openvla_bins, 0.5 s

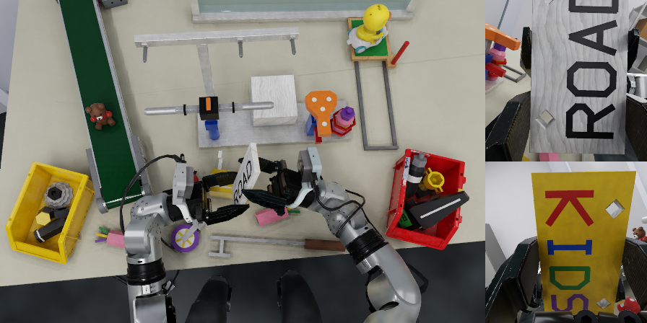R 6 25 666, -86 -27 -44, -10 -75 66, 62. L -3 53 696, 96 -24 -13, 10 75 -66, 62. Camera 821, 0 -28 -96

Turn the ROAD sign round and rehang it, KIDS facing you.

128 128 128 128 128 128 161 127 128 128 129 128 126 237
